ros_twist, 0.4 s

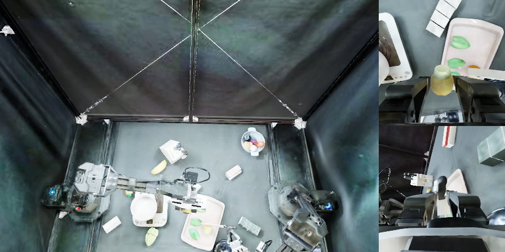R -125 -166 98, 90 28 -32, -23 -31 -92, 14. L -54 11 140, -8 -2 -100, -15 -99 3, 33. Camera -228 13 1254, 45 -1 -89, 2 -100 1

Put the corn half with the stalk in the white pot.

right_twist: {linear: {x: 0.012, y: -0.012, z: 0.070}, angular: {x: 0.10, y: 0.10, z: -0.03}}
right_gripper: {position: 0.000}
left_twist: {linear: {x: 0.007, y: 0.113, z: 0.026}, angular: {x: 0.06, y: -0.12, z: -0.01}}
left_gripper: {position: 0.023}
